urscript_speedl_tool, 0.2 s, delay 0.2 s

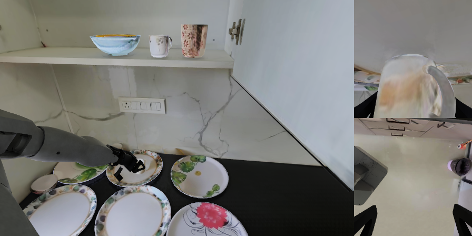R 403 227 -42, 20 96 18, 98 -18 -10, 89. L -201 663 721, 49 73 48, -70 0 71, 66. Base. Head 45 28. Camera 715, 0 46 89, 100 0 0

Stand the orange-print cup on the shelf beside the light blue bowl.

speedl(in_tool([0.000, 0.000, 0.000, 0.00, 0.00, 0.00]), a=5) # right
rq_move(2) # right
speedl(in_tool([-0.012, -0.011, -0.026, 0.01, 0.05, 0.00]), a=5) # left
rq_move(185) # left
set_base([0.000, 0.000, 0.00])
set_head([0.00, 0.00])
